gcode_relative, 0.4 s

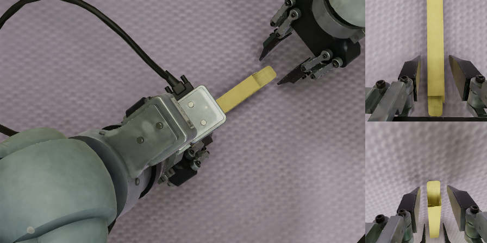R 429 -103 20, -25 34 -91, -81 -59 1, 34. L 365 -15 20, 28 -38 -88, -81 -58 0, 33. Camera 302 3 706, 9 0 -100, 0 -100 0

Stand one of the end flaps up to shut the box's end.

T1 G91 G1 X-0.5 Y0.2 Z-9.5 A0.0 B0.0 C0.0 S24.2
T2 G91 G1 X-1.0 Y0.2 Z-8.4 A0.0 B0.0 C0.0 S24.3
